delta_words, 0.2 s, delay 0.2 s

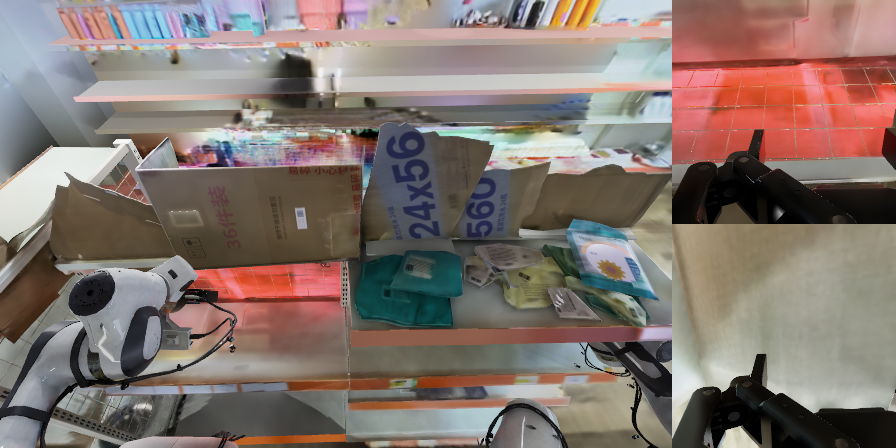R 896 960 613, 3 44 90, 2 -90 44, 88. L -367 694 405, 1 87 49, -100 0 1, 88. Camera 1085, 0 72 70, 100 0 0

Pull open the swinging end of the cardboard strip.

R left 4 near 50 cw 1 tipleft 2
